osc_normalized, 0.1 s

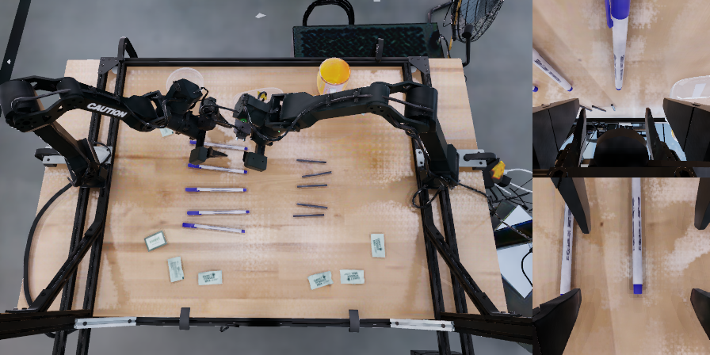R 86 40 44, 5 46 -88, 99 -12 -1, 80. L 99 103 42, -9 -76 -64, 99 -11 -1, 80. Camera -309 -17 972, 31 1 -95, 1 -100 -1

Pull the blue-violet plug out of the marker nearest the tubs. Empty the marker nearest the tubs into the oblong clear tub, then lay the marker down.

[0.000, 0.000, 0.000, 0.000, 0.000, 0.000, -1.00, 0.002, 0.000, -0.002, 0.000, 0.000, 0.000, -1.00]
